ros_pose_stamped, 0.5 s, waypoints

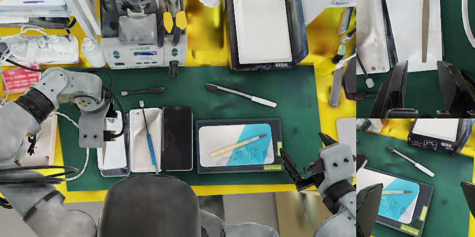R 171 -277 183, 74 32 -59, 38 -93 -4, 82. L 224 147 64, -22 -1 -98, 1 100 -1, 32. Camera 134 -5 854, 12 -3 -99, 3 -100 3
right_pose: {position: {x: 0.1710, y: -0.2768, z: 0.1833}, orientation: {x: -0.877, y: -0.163, z: -0.441, w: 0.102}}
right_gripper: {position: 0.0818}
left_pose: {position: {x: 0.2238, y: 0.1468, z: 0.0642}, orientation: {x: -0.004, y: -0.994, z: 0.006, w: 0.111}}
left_gripper: {position: 0.0319}

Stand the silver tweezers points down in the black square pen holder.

right_pose: {position: {x: 0.1711, y: -0.2768, z: 0.1834}, orientation: {x: -0.876, y: -0.163, z: -0.441, w: 0.102}}
left_pose: {position: {x: 0.2251, y: 0.1460, z: 0.0648}, orientation: {x: -0.001, y: -0.993, z: 0.007, w: 0.116}}
left_gripper: {position: 0.0328}
